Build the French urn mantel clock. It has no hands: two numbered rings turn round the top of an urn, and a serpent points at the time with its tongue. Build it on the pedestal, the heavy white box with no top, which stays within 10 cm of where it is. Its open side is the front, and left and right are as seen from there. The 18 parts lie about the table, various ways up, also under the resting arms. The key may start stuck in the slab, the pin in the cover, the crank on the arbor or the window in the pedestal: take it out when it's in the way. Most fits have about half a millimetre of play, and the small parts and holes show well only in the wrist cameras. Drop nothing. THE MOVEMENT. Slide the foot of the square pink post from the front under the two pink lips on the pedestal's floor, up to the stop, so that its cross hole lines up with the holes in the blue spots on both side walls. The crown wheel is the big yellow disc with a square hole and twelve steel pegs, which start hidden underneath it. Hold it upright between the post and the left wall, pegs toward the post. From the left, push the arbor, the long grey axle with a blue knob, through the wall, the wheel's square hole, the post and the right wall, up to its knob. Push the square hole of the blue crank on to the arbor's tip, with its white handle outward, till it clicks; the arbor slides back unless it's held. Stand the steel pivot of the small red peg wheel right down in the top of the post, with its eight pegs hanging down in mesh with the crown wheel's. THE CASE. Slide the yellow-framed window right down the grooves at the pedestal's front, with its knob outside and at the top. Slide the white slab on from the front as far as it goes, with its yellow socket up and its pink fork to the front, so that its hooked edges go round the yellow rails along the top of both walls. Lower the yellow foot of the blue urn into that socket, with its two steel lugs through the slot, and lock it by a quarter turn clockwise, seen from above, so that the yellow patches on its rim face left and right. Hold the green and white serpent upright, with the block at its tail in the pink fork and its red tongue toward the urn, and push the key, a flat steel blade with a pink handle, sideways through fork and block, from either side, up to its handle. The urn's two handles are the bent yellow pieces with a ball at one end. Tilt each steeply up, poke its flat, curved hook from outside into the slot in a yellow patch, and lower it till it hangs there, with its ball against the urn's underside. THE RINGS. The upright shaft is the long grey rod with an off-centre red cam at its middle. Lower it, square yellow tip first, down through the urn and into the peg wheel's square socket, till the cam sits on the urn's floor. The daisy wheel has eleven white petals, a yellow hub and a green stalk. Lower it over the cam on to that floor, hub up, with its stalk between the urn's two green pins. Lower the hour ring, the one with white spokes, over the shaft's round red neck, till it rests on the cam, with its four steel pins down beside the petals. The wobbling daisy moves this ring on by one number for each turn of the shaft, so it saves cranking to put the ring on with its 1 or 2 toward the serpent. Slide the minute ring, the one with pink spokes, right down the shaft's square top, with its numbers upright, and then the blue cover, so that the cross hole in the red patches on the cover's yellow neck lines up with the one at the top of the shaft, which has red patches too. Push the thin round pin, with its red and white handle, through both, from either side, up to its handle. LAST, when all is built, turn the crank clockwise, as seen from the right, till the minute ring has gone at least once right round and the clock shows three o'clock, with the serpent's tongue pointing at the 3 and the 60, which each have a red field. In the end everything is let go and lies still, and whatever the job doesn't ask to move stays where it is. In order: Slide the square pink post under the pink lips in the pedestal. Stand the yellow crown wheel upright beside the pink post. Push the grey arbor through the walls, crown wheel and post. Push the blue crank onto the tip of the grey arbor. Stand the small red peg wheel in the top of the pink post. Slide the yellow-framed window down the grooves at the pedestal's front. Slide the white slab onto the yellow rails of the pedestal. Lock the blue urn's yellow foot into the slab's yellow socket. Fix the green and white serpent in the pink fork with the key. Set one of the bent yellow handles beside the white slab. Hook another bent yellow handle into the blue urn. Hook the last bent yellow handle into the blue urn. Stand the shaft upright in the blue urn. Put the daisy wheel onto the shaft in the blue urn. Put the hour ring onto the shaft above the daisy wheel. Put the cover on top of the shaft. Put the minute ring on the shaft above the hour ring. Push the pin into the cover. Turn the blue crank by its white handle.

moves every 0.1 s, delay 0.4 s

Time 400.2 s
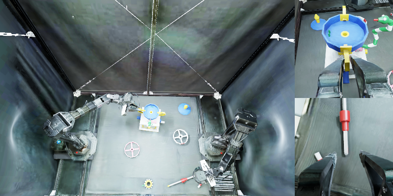C563 R587801259452587486468498595039 L497756360588547490490498401008

L499502499
L498502499
L498503499
L498503499
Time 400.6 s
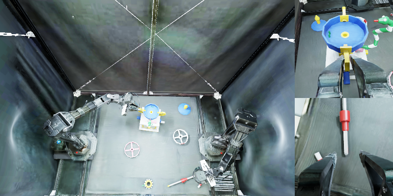C563 R587801259452587486468498595039 L497756360588546490489499401008

L499502499
L499501501
hold
hold
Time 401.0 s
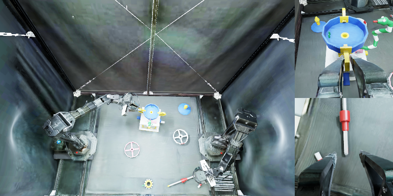C563 R587801259452587486468498595039 L497756359589545490489499401008

L499501500500500498493
L498501501499500495493
L498501501499500494493
L498502501498499493493
L499501501499499496493
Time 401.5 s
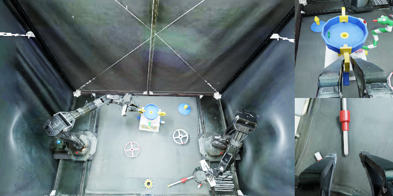C563 R587801259452587486468498595039 L497756359589545490489499401008

hold
hold
hold
R492511497500501500489 L500500500499500499514
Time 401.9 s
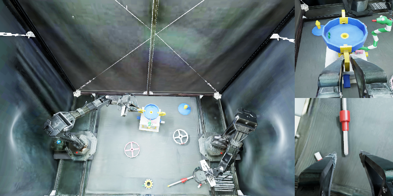C563 R587801259452587486468498595039 L496756359591539490489500401008

R484521494500501500489 L500499500500500499509
R483524494500501500493 L491497501499500500506
R485521495 L482494502
R490514495 L477489505
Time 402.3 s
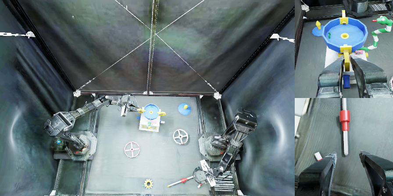C563 R587801259452587486468498595037 L496756359592538490489499401009

R493509497 L478488504
R495504497 L482489501
R496503498 L485491500
R497502499 L488493500
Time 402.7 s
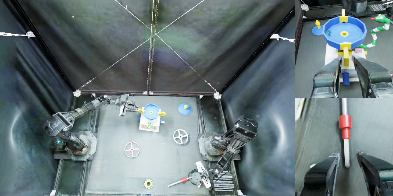C563 R582808257452587486469498595029 L494756360592538489489498401017

R497501498 L490494500
R497501498 L491494499
R497502498 L492495500
R496503498 L495495500
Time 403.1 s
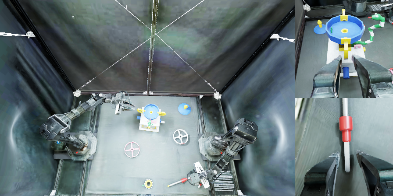C563 R580811257452587486468497595029 L487753361592537489489498401017

R495504498 L497497500
R496502498 L498497499
R497500498 L498498500
R498499498500500500488 L499498499
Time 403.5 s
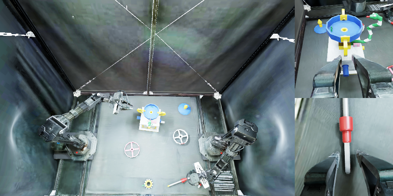C563 R580812256452587486468497595029 L484752361592537489489498401017

R498499498500501499488 L499498500
R498499498499501500493
R498498498
R498498499
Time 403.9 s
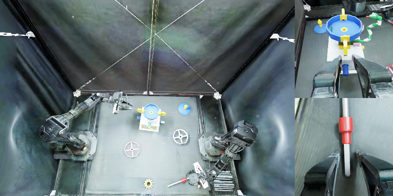C563 R580813256452587486468497595026 L484752361592537489489498401017

hold
R500499499500500500482
R500500499500500500482
R500499499500500500491
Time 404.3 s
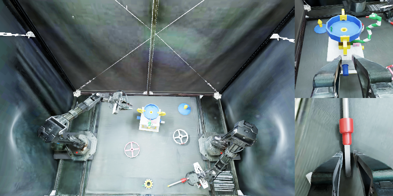C563 R579813256452587486468498595017 L484751361592537489489498401017

R500499499500500500491
R500499499500500500491
hold
hold
